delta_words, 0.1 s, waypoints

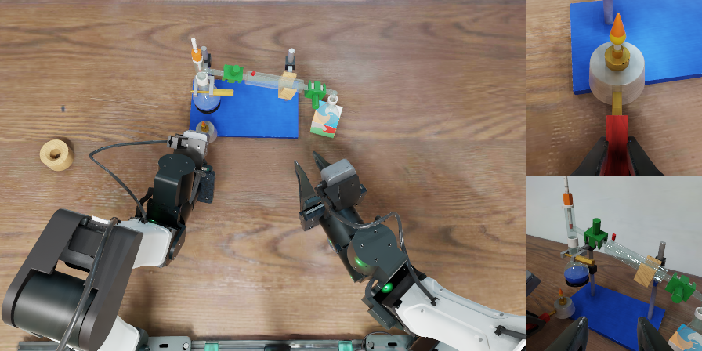R 75 698 260, -45 5 89, 89 0 45, 31. L -119 861 330, 15 59 79, 98 1 -19, 12. Camera 906, 1 95 32, 100 -1 0

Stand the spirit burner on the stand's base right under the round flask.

R right 0 tipaway 0 close 1 L right 1 down 13 away 6 tipnear 1 tipleft 1 close 12
